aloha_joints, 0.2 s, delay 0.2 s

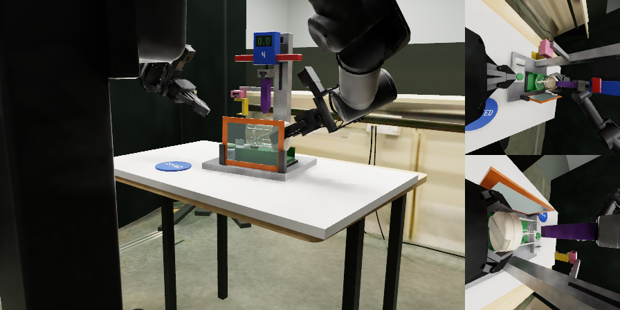R joints -20 -39 48 -74 -14 -17 63, 334 -96 94, -15 86 -49, 98 18 0, 84. L joints 14 60 -21 -115 21 8 -39, 301 159 152, 21 -79 -58, -97 -26 1, 0. Camera -553 -718 276, 73 65 -21, 67 -75 0
[0.249, 1.045, -0.363, -2.002, 0.370, 0.139, -0.675, 0.00, -0.347, -0.681, 0.830, -1.284, -0.248, -0.299, 1.108, 0.78]

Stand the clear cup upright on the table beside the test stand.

[0.249, 1.045, -0.363, -2.002, 0.371, 0.139, -0.675, 0.00, -0.363, -0.710, 0.803, -1.205, -0.288, -0.380, 1.180, 0.64]
